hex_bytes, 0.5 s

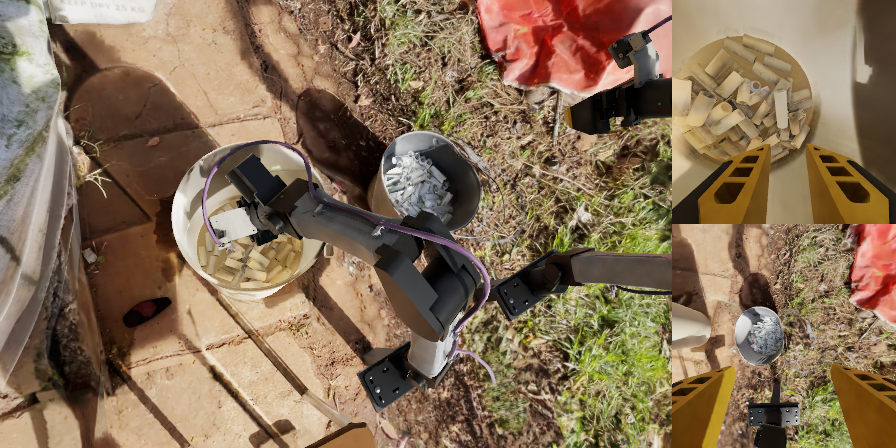R 566 479 385, -22 88 41, 88 0 47, 93. L 16 801 235, -25 95 16, -43 -26 87, 30. Camera 988, 23 93 28, 97 -24 0

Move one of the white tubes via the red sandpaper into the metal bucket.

8008008008008008000008027FB8438037FB7E3ACD
